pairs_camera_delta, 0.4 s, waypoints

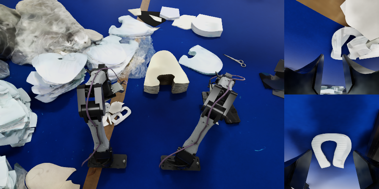R 429 96 1066, 1 54 84, 100 4 -4, 79. L -248 36 1067, -1 53 85, 38 79 -49, 36. Camera 969, -1 -54 -84

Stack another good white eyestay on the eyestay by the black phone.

R: position x=-3 y=-17 z=-36 rotation rx=+0.0 ry=+0.1 rz=+0.3 grip=+1 | L: position x=+5 y=+7 z=+14 rotation rx=+0.1 ry=+0.6 rz=+0.8 grip=+1
